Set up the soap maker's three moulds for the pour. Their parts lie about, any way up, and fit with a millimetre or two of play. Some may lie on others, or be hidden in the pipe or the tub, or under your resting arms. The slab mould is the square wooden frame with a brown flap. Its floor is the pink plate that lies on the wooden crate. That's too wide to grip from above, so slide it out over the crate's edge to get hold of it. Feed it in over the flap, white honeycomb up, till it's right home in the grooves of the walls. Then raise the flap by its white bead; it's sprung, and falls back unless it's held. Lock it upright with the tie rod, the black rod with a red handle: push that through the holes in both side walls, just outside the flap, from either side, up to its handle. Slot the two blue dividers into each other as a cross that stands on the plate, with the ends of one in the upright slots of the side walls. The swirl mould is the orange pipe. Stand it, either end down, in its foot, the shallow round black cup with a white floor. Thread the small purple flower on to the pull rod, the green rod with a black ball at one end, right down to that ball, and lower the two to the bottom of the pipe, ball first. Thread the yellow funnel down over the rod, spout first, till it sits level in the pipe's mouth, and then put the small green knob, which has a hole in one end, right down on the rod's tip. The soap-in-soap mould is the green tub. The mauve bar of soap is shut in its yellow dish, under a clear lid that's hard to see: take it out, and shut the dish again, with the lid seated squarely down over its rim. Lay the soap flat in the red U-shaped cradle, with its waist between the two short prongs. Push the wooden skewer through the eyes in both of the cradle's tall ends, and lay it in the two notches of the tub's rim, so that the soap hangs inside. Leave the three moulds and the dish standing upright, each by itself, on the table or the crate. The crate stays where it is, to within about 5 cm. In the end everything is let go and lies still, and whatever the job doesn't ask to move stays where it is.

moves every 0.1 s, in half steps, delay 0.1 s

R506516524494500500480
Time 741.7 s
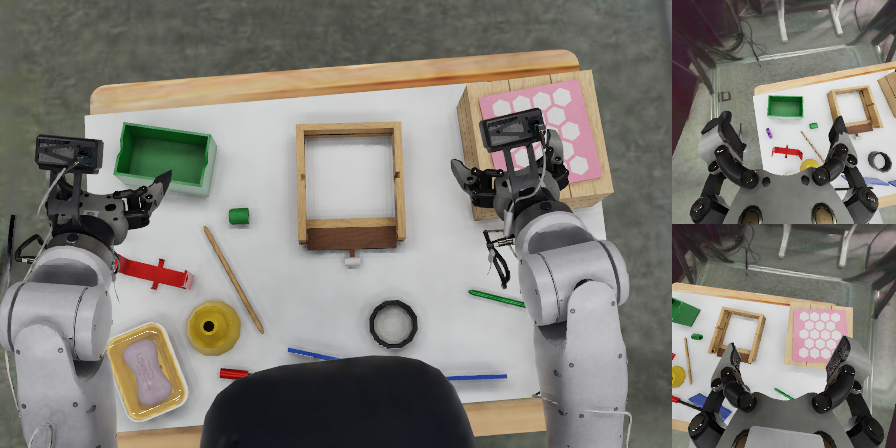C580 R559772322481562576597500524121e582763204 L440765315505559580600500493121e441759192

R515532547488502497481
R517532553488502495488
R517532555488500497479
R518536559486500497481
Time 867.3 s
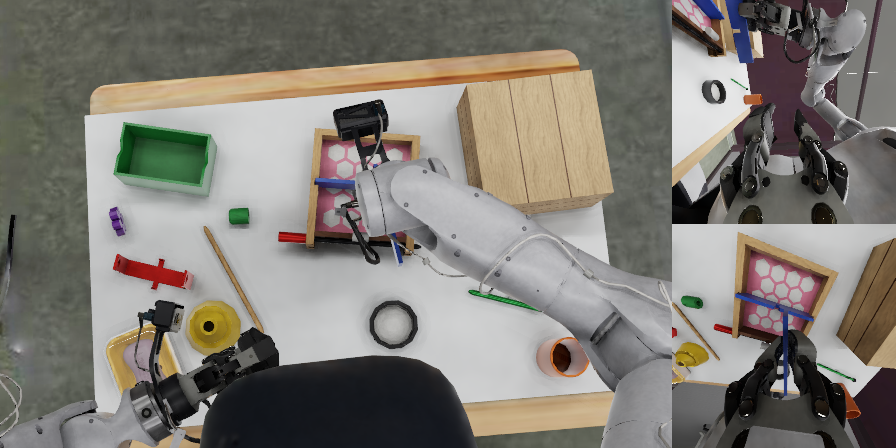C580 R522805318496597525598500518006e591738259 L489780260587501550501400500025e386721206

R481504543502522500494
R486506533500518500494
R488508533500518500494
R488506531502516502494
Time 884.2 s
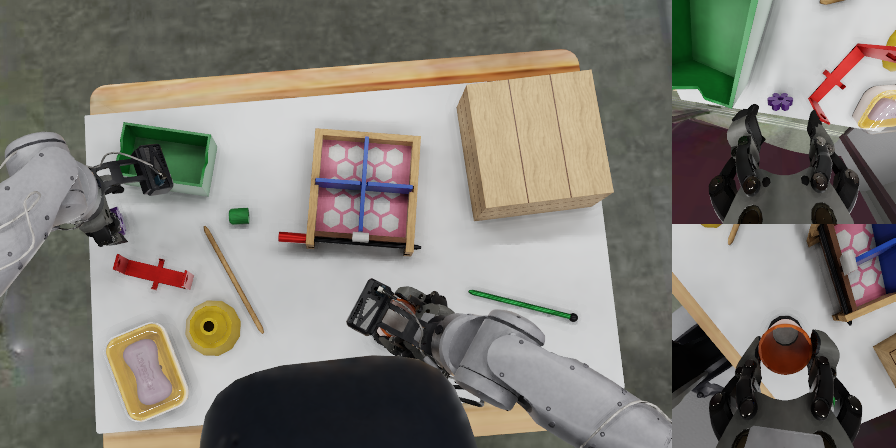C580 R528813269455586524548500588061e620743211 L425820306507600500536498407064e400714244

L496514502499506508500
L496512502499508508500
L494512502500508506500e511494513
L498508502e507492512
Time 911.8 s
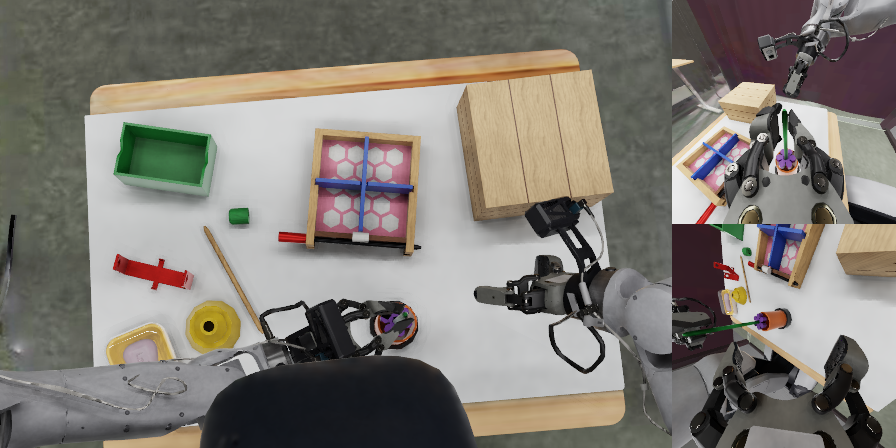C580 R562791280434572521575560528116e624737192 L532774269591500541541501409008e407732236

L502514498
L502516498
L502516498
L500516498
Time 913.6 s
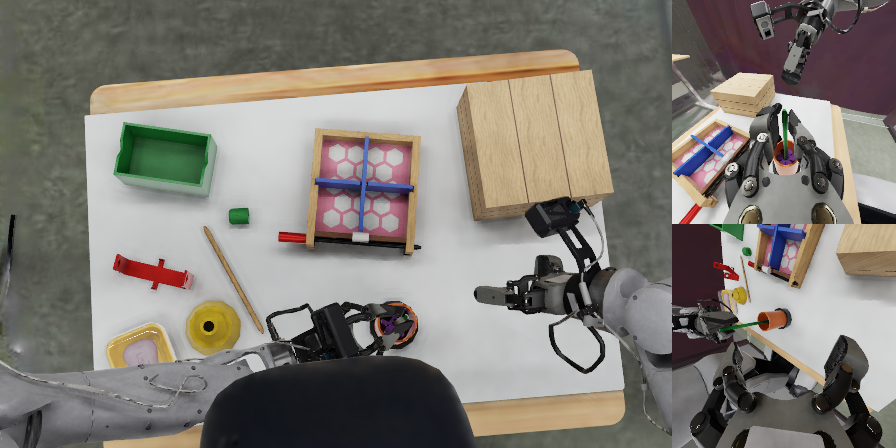C580 R562791280434572521575560528116e624737192 L533788269591501541541501409008e413738235

L504524502
L504520502498498502494
L504518502
L502510502498500502494
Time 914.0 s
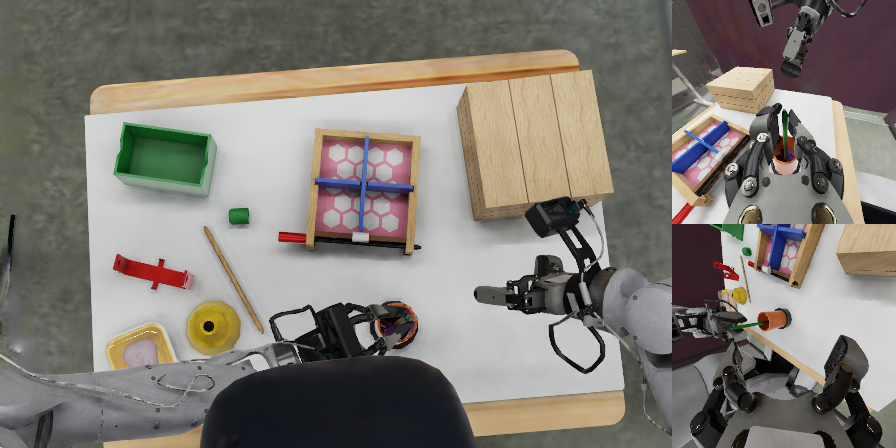C580 R562791280434572521575560528116e624737192 L534792269591502541541501409008e415739235

L502508504498500504494
L503508508498500506494
L508508506498500506494
L508508504
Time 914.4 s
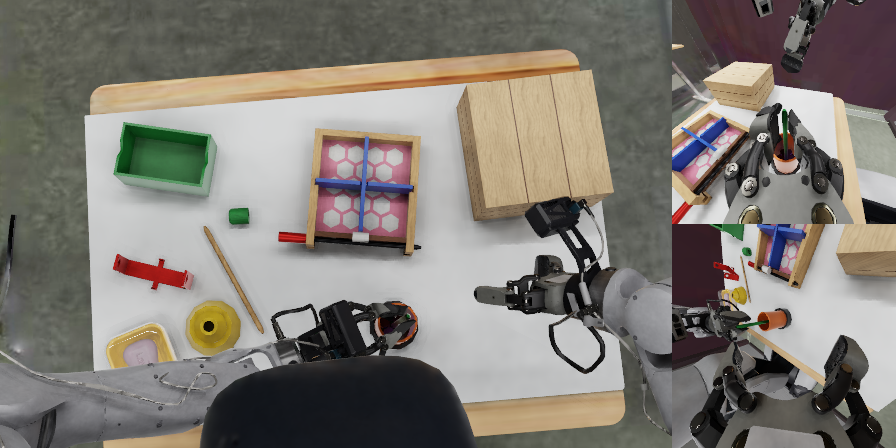C580 R562791280434572521575560528116e624737192 L535794270591506541541501409008e416739236

L504506502500500502524
L500504504500500502524
L500502502500500502518
hold
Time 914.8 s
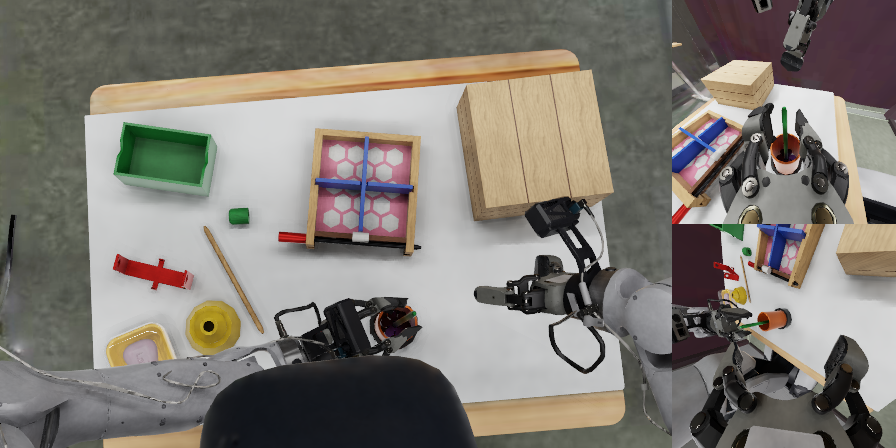C580 R562791280434572521575560528116e624737192 L535795270591507541541501409029e417739236

hold
hold
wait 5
L484494493
L473490488
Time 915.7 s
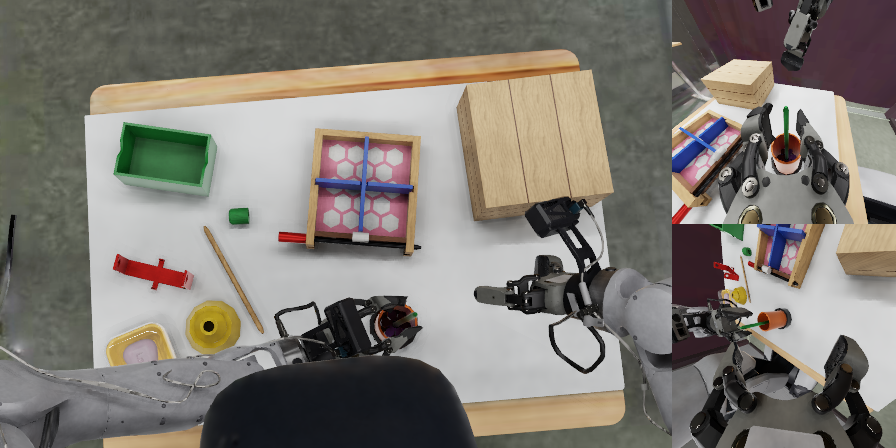C580 R562791280434572521575560528116e624737192 L535795270591507541541501409030e416739236

L471492488
L477490491
L480490493
L484492495
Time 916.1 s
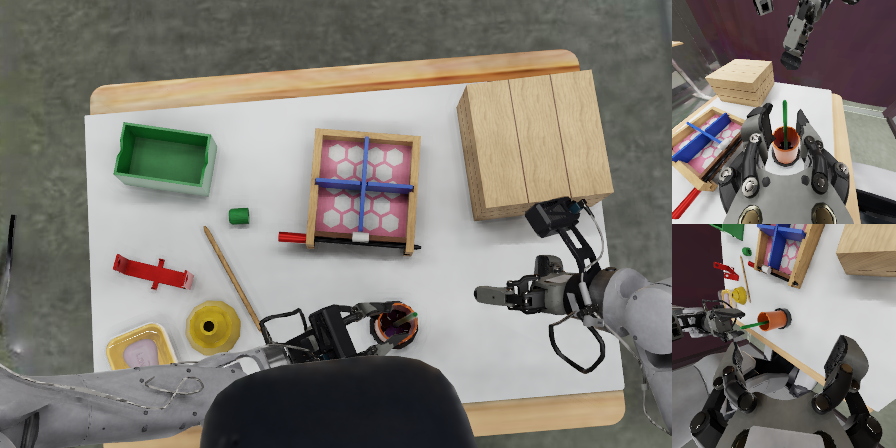C580 R562791280434572521575560528116e624737192 L530793268591508541541501409030e412737235

L486494495
L486494493
L486494493
L488494495
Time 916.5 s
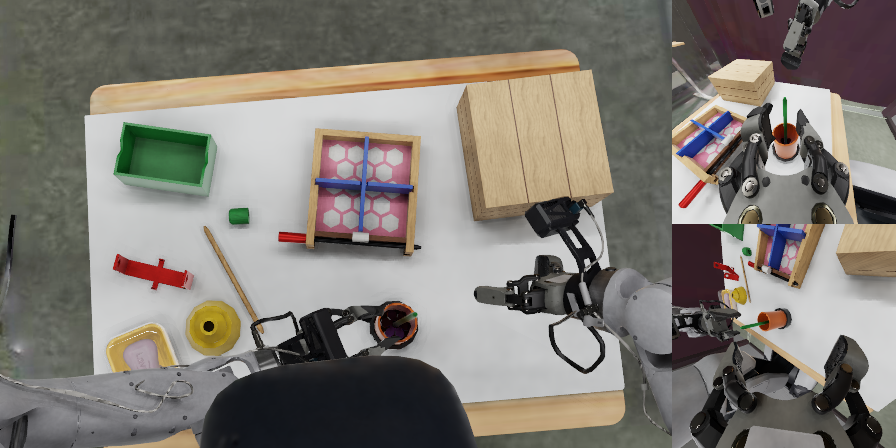C580 R562791280434572521575560528116e624737192 L527792267591508541541501409030e409735234

L492496498
L496498500
hold
hold
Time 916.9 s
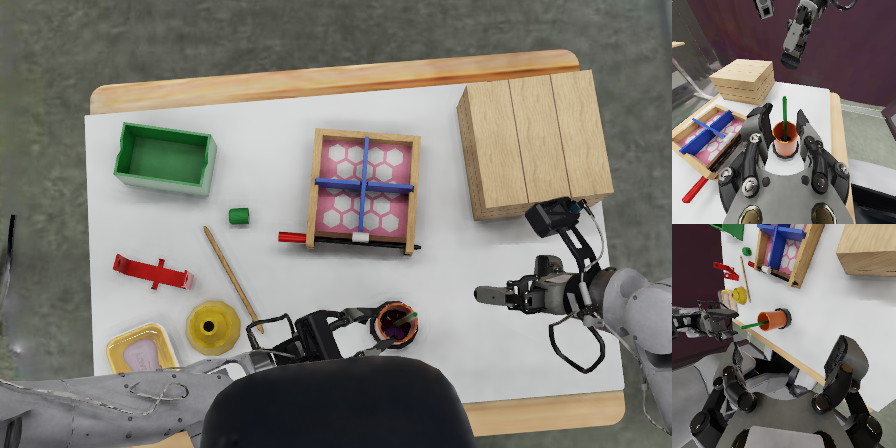C580 R562791280434572521575560528116e624737192 L526792266591508541541501409030e407734234

L476512500497504514506
L454524501494506530506
L441528506494508536510
L444524502494510536507
L442524504494508536511
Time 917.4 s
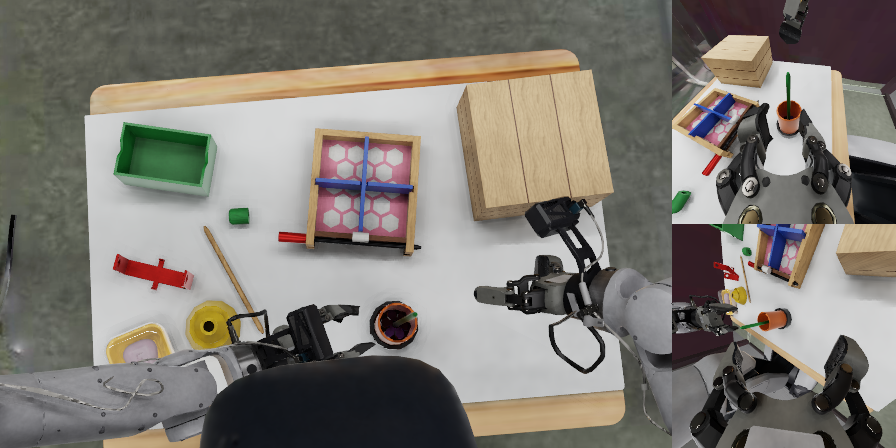C580 R562791280434572521575560528116e624737192 L516798266588532535535505406042e401725235

L444522502494508536508
L444524502494510536510
L446524505494510536507
L443524506496508536510
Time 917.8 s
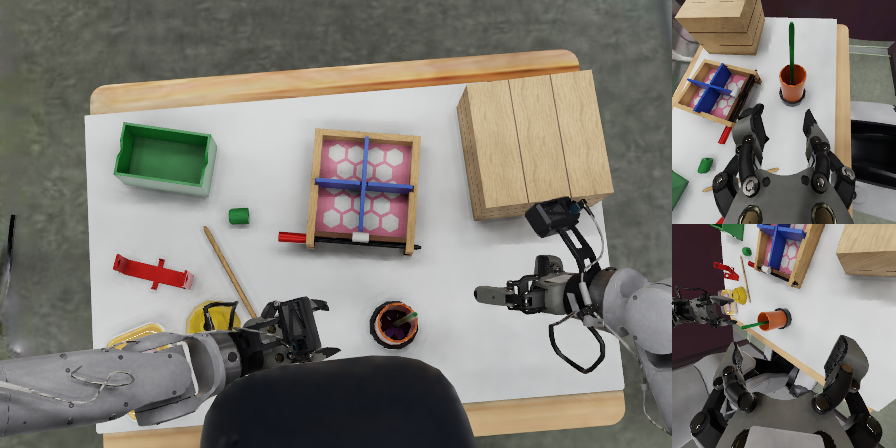C580 R562791280434572521575560528116e624737192 L506804266580553527528508404053e396717237

L446524505496508534507
L444524502494508534510
L444524502494508536507
L444524504494510536511e506470524
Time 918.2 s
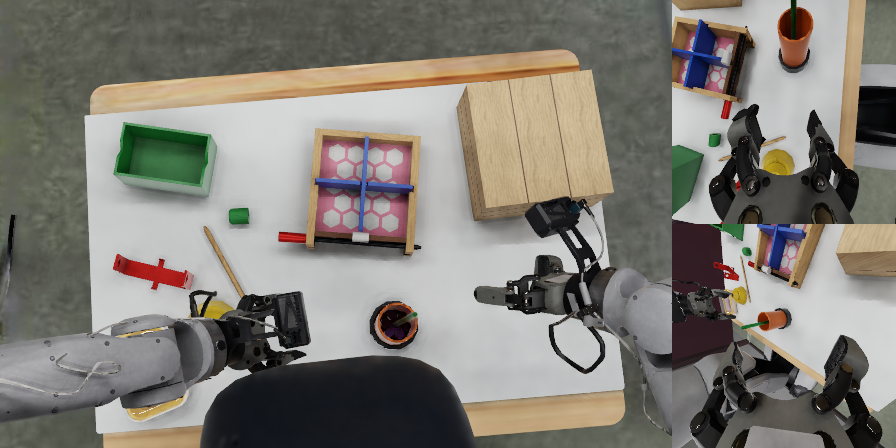C580 R562791280434572521575560528116e624737192 L494810266564574520519510402065e395710239

L446524505492510536508e512474527
L445524507494510536511
L445526507496508536507
L446528505494508536510
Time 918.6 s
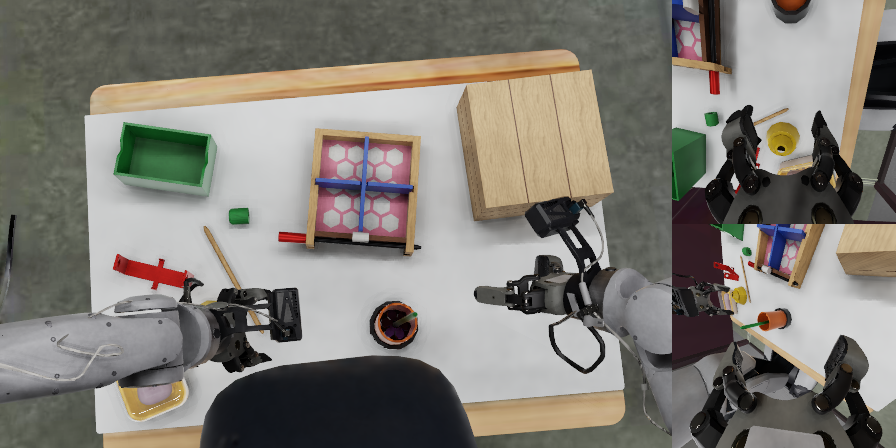C580 R562791280434572521575560528116e624737192 L482815266544589512510508401078e396706244

L446526503492510536507
L468514506497506520500
L474512504499504516507
L464518502497506522507
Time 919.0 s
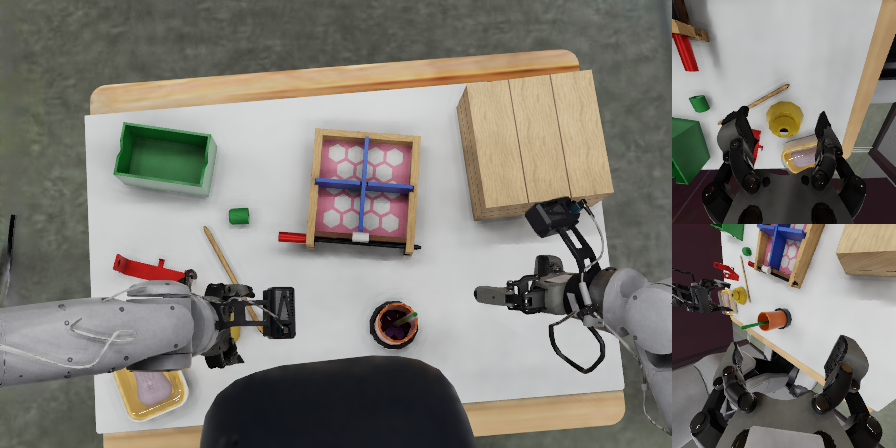C580 R562791280434572521575560528116e624737192 L472819267525597507504506400087e400704248

L466518502495506522500
L482510505497502512500
L486508503499502510506
L480510501497504514506
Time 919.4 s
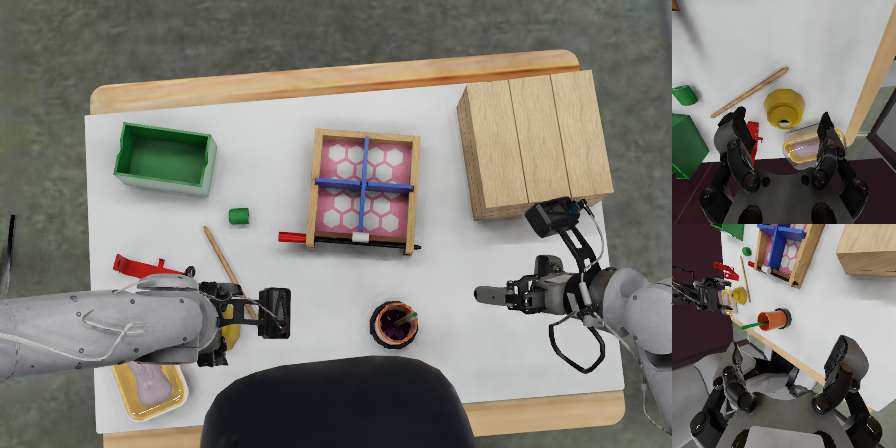C580 R562791280434572521575560528116e624737192 L467822267514599504500504400093e403704251

L482508501497504512500
L486506503499502510500
L486508503499502508500
L486508503498502508500
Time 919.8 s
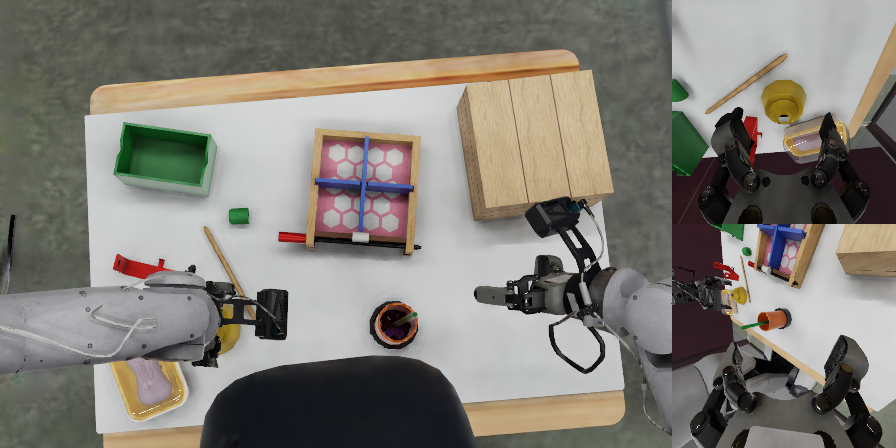C580 R562791280434572521575560528116e624737192 L464824267506600502498502400098e405705252

L484508501497502510500
L490506501499502508500
L496504500
hold
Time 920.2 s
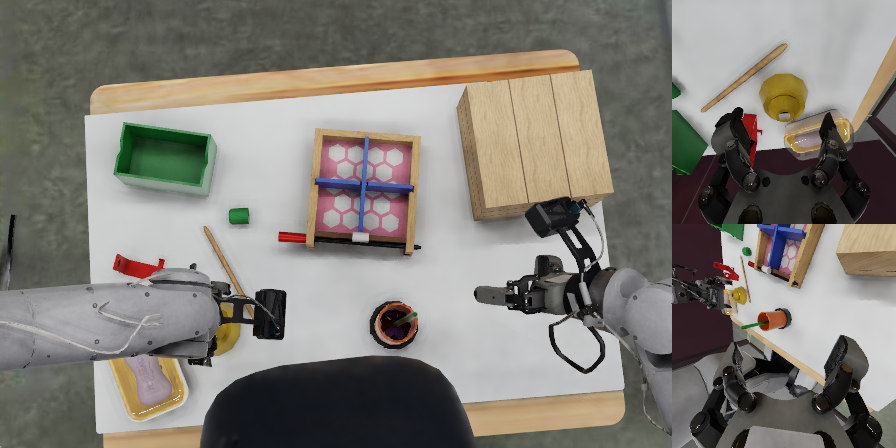C580 R562791280434572521575560528116e624737192 L461825267501600501497501400098e407705254

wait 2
L498516500
L500526500
L500528498
L502522498
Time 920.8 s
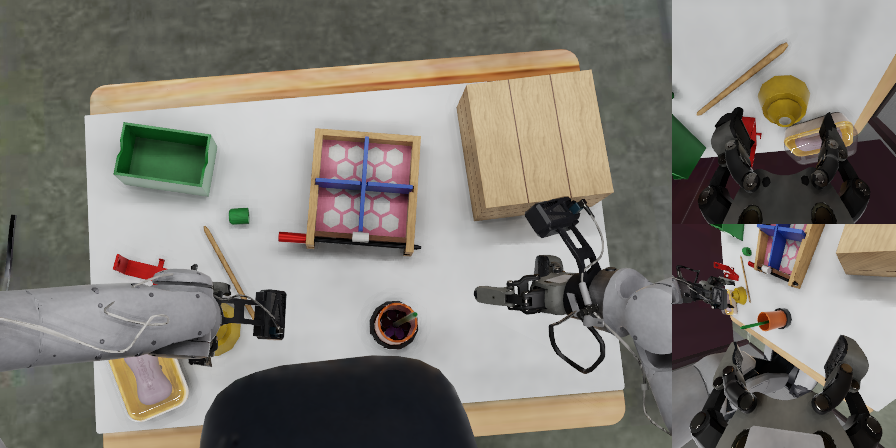C580 R562791280434572521575560528116e624737192 L461829267500600501497501400098e408707254

L502518498
L502510500
L500510500
L500512500
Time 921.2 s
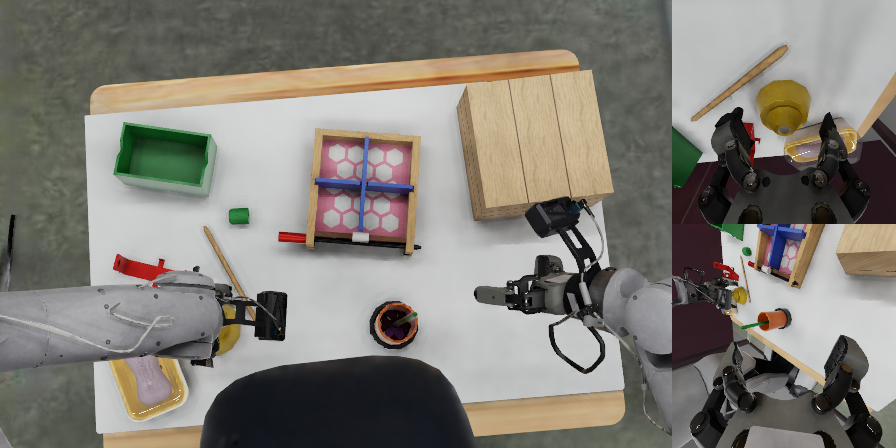C580 R562791280434572521575560528116e624737192 L461831267500600501497501400098e409709254

L502516498
L502514500
L502508500500500500460
L500504500500500500460
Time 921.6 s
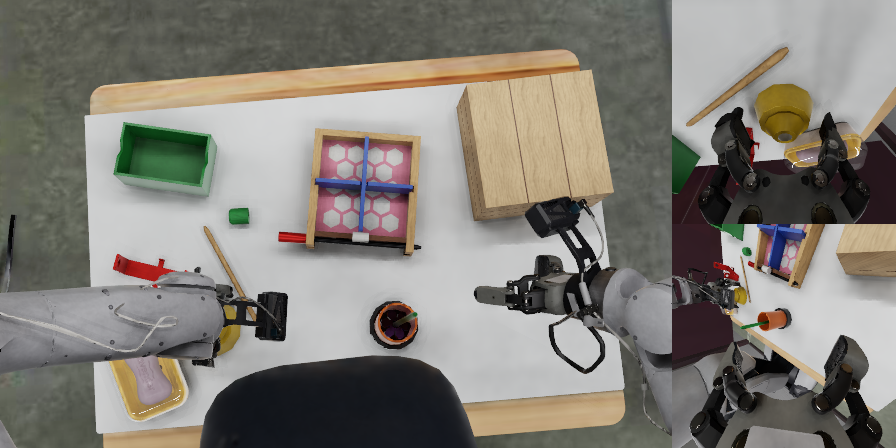C580 R562791280434572521575560528116e624737192 L461834267500600501497501400085e410711254

L502502500500500498472
L500500500500500498487
L500500500500500500487
L500500498500500500487
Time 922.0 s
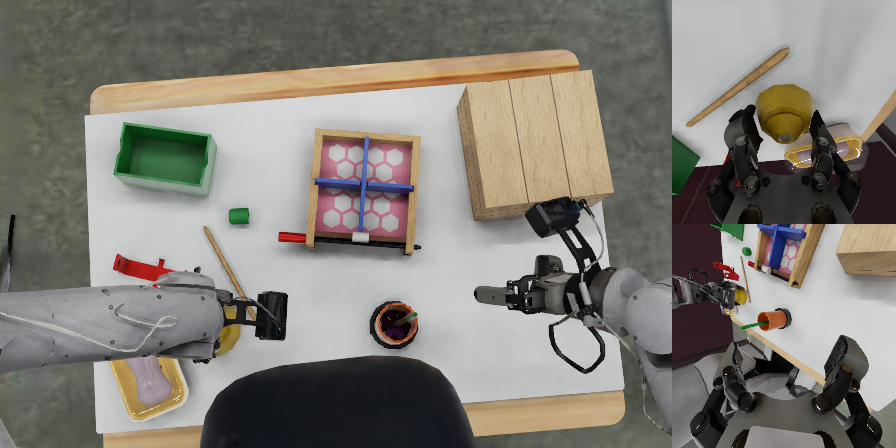C580 R562791280434572521575560528116e623737192 L461834267500600501497501400071e410710254

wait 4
R472492506499498512500 L500470500
R445486513499496522500 L500440500
R457490511499496514500 L502452504
R459488513499496514500 L515454513505500486490
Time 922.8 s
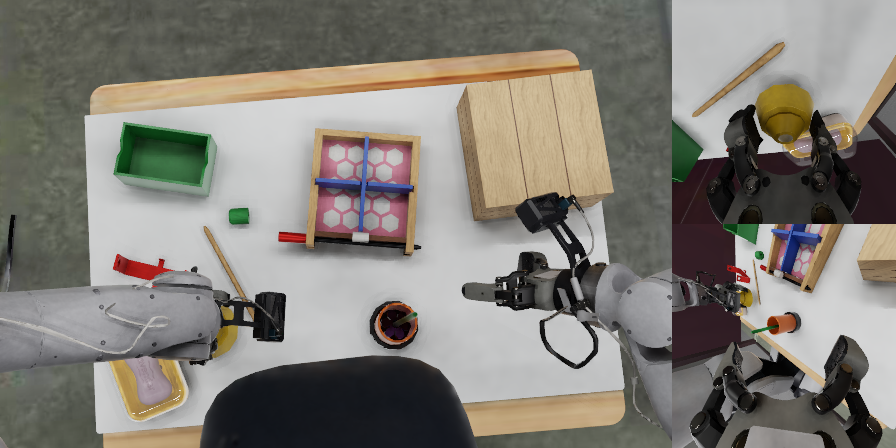C580 R555789281428566519569567529116e622740194 L461826267500600501497501400071e406706253

R447484515501496520500 L523442515507498476490
R457488511501496516500 L517450517509496481490
R455488513499496518500 L523464515509496477490
R441484516499494522500 L533468518512496469490
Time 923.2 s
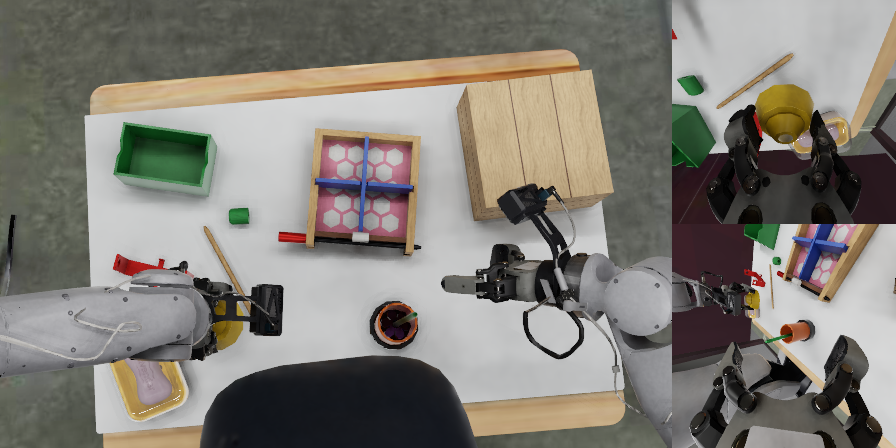C580 R548787283420558517560574530116e619744198 L465819269514599506499506400071e400701249

R431482518500494526500 L533466524514496465490
R431480520500494526500 L533466522514496465490
R431482518500494526500 L531466522514494465490
R431480520500494526500 L533466518514494463490
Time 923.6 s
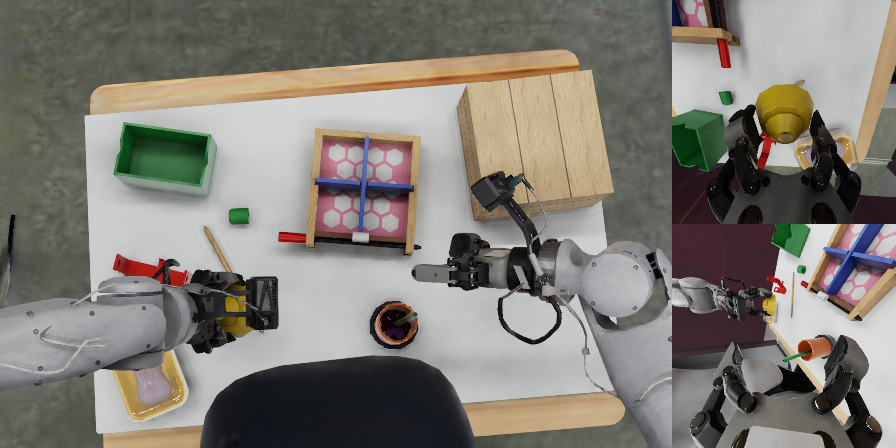C580 R535784287411543513545583532116e612750203 L472812273538591516504516401071e394700242

R431480518498494526500 L531468520514496465490
R431478518498494526500 L531468518512496465490
R429480518500492526500 L529468522514494465490
R429480518500492526500 L527470522514494465490
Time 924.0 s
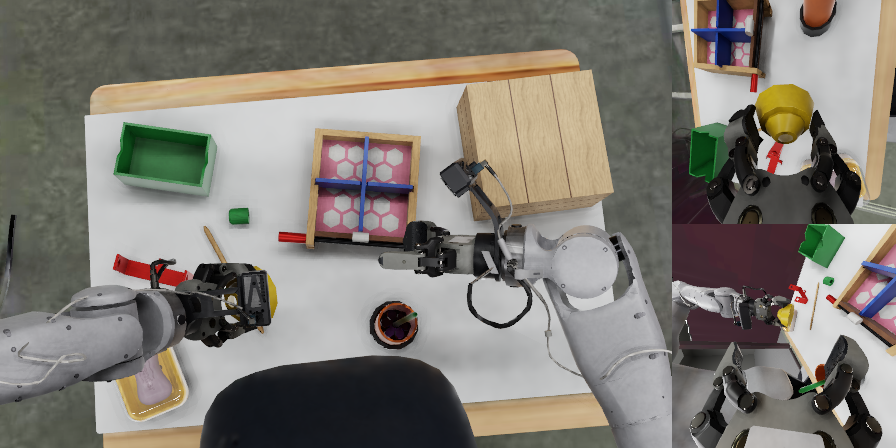C580 R520780290403524508525591534116e602756211 L480804278562573528514525404071e390702236

R431480520498494526500 L529470520512496465490
R431478520498494526500 L529470522514496465490
R457486511499496516500 L529470524514494465490
R484494503 L531472520512496467490
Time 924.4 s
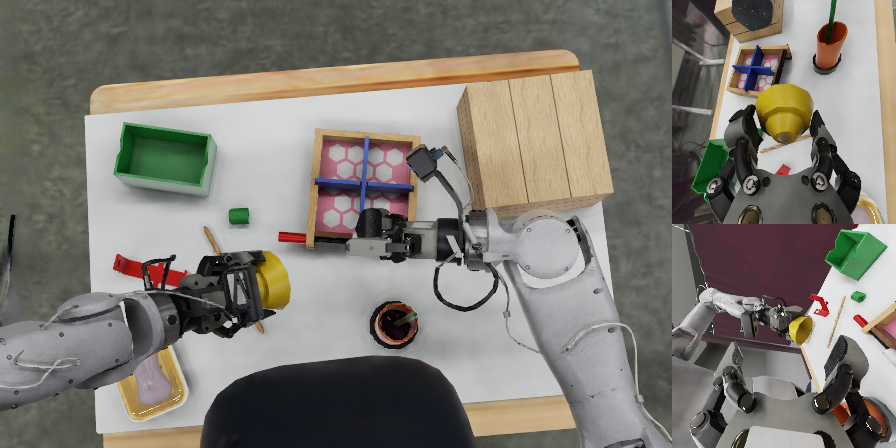C580 R509777293401510505511594534116e595759216 L486798282576554536523529407071e389705234

Re514494507 L533470520512496465490
Re516494507 L531470520514494465490
L531472520514496465490
L533470520512496465490
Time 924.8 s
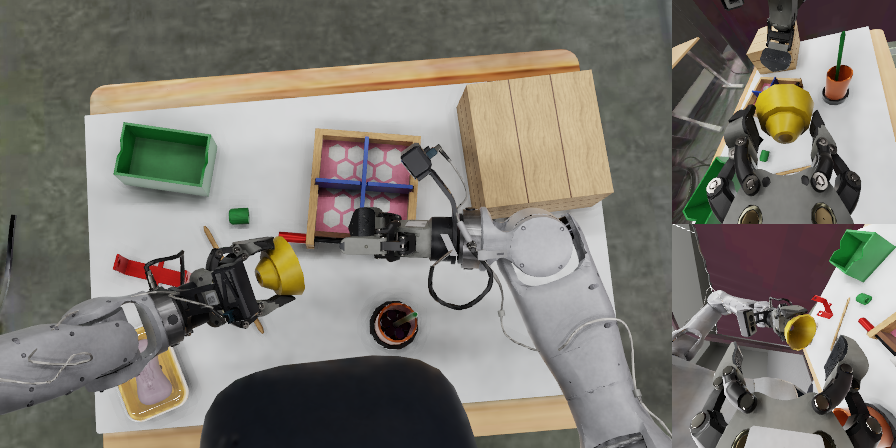C580 R508777293400508504509594534116e595759218 L493790286587525543535531411071e393713234

L533470522514494465490
L533470520514496465490
L519484511507498480490
L515486513507498482490
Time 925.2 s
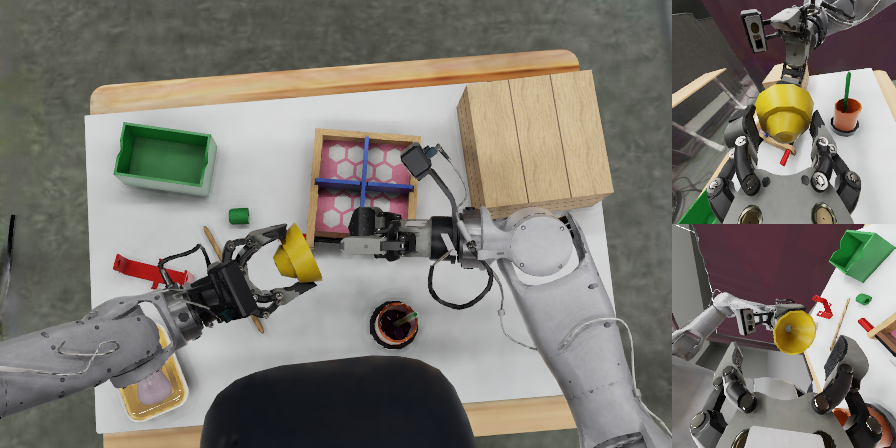C580 R508777293400508504509594534116e595759218 L498784289589503546543530415070e398721236

L517478515509496477490
L521480513507496478490
L511490509503498488490
L509490509505498490490
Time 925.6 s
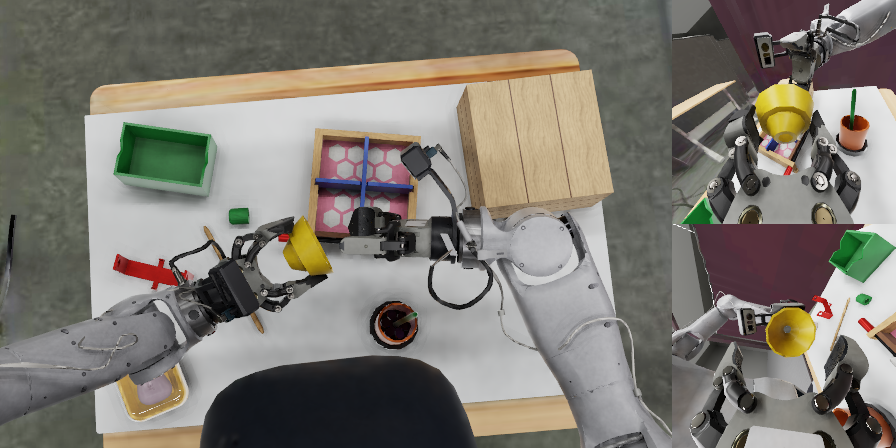C580 R508777293400508504509594534116e595759218 L502781291587489548549528417070e402727236

Re510496505 L509486509505498488490
Re510496505 L511488509505500488490
L509490509505498488490
L509490509505498488490
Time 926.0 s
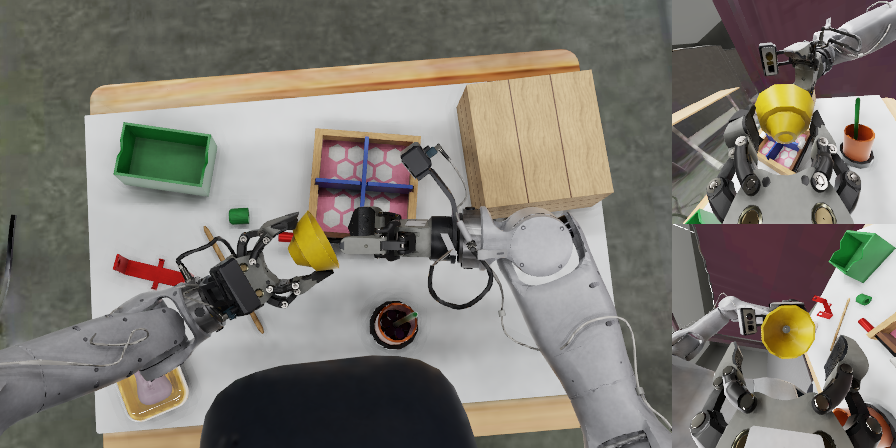C580 R508777293400508504509594534116e596758218 L503779293586481548551527418070e405730237

L510488507505498488490e519510509
L507490508502498492490
L506496502
L502496502
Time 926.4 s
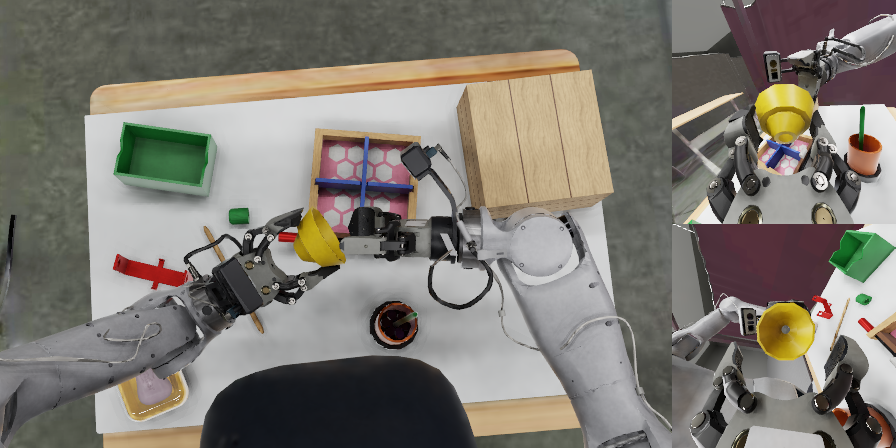C580 R508777293400508504509594534116e596758218 L505777294584474548554525420070e408732238

L500496502
L500496502
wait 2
R484502501
R470502502
R466500500
R472500500
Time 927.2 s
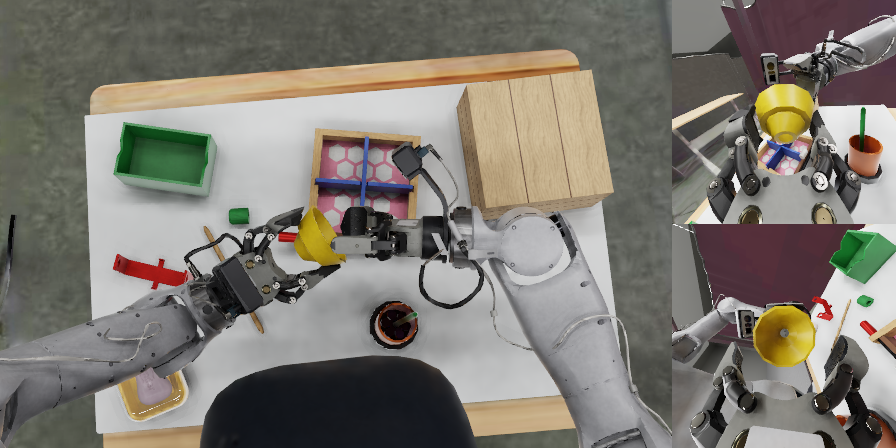C580 R504777294400508504509594534116e594759219 L505777294584474548554525420070e409732238

R480502501
R484502501
R486502501
R486500499
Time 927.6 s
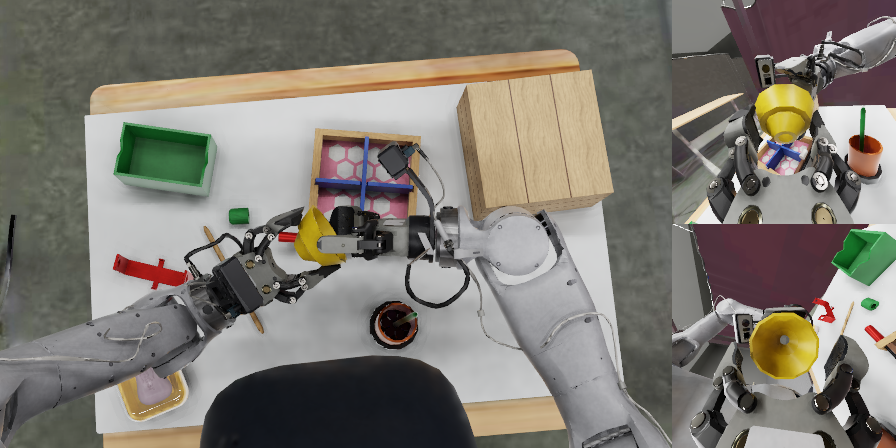C580 R500777294400508504509594534116e592759220 L505777294584474548554525420070e409732238

R486500499
R484500501
R488500501
R494500500500500500466
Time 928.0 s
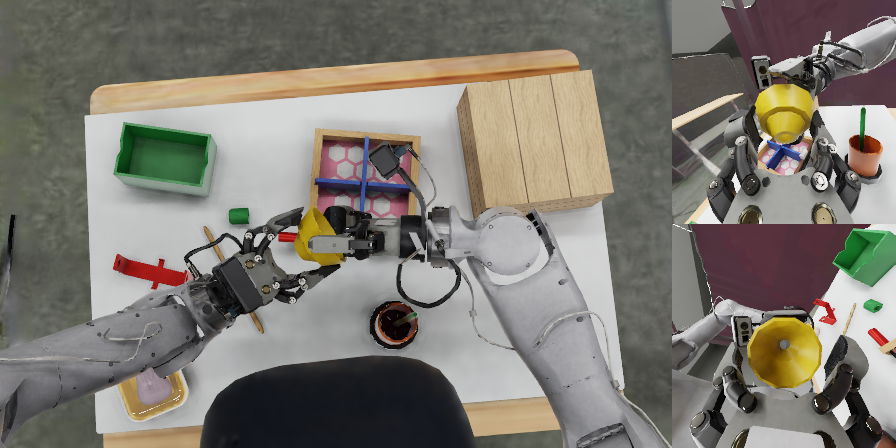C580 R498777294400508504509594534116e591760220 L505777294584474548554525420070e409732238

R498502500500500500466
R500502500500500500478
R500502498498500500486
R500502498498500498486
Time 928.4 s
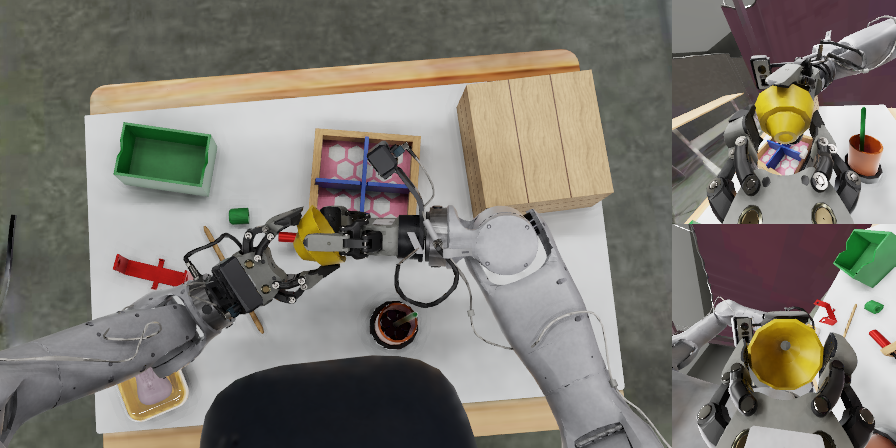C580 R498777294400508504509594534097e590760220 L505777294584474548554525420070e408732238

R500502500500500498486
hold
hold
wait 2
L502500500500500500520
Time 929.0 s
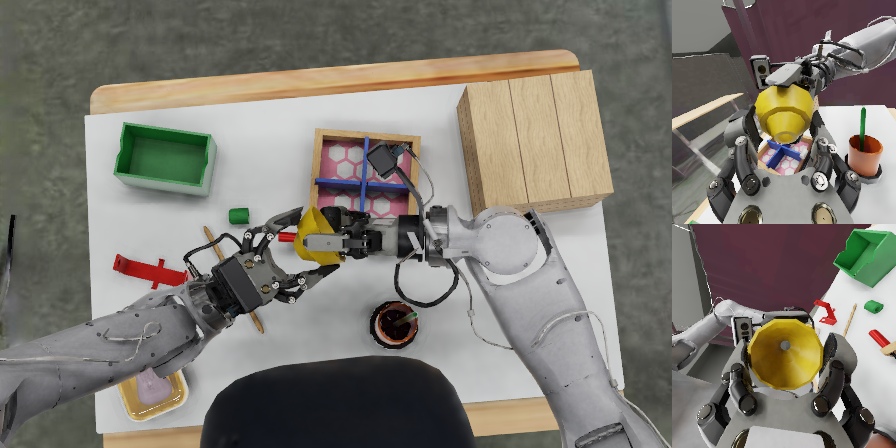C580 R498777294400508504509594534097e590760220 L505777294584474548554525420070e408732238

L502500500500500500520
L485506491500500500515
L471510484
L467516482
